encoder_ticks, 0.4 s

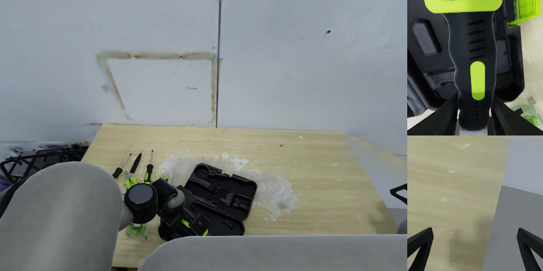R joints 39 50 53 -113 19 45 -53, 360 -536 147, 57 9 -82, 17 -99 1, 89. L joints 8 66 -38 -140 -63 11 -78, 315 147 81, 1 1 -100, -77 64 0, 34. Torso joints 720. Base. Camera 65 59 699, 69 1 -72, 0 -100 -2
2492,2618,2656,758,2269,2562,1445,89,2134,2799,1620,453,1331,2176,1164,34,720,0,0,2048

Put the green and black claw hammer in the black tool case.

2492,2618,2656,758,2269,2562,1445,89,2102,2784,1559,488,1324,2192,1177,0,720,0,0,2048
